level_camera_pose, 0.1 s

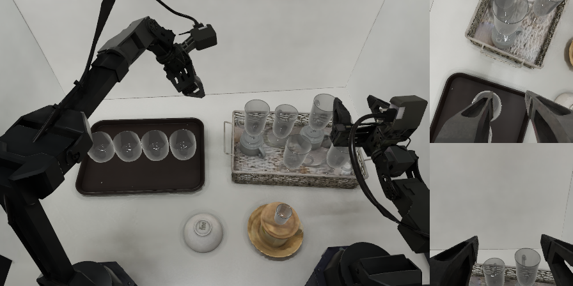R 291 443 419, -11 3 99, 99 3 11, 67. L -43 512 529, 46 88 13, 32 -3 -95, 32. Camera 832, 0 81 58, 100 0 0
R573611355489503599599503511067 L489628382546588513532497405032

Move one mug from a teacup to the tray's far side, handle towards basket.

L506628383555584498500497400031
